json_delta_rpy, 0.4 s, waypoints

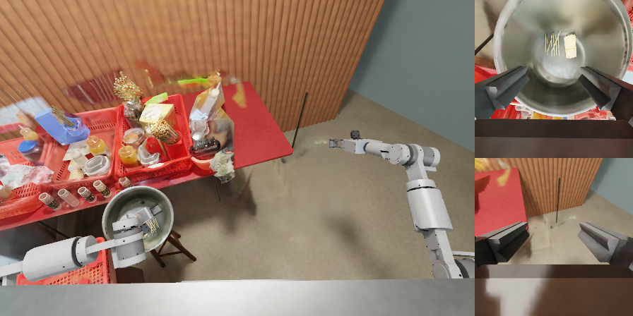R 750 -438 218, 74 2 -67, 2 -100 0, 74. L 457 373 124, 40 29 -87, -60 80 -1, 74. Base. Camera 105 -3 946, 61 1 -79, -1 -100 -2

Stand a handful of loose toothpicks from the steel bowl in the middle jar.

{"right": {"rotation": {"roll": 0.0, "pitch": 0.1, "yaw": 0.0}}, "left": {"position": {"x": 30.6, "y": 13.8, "z": -70.9}, "rotation": {"roll": 0.3, "pitch": -0.2, "yaw": 0.7}}}
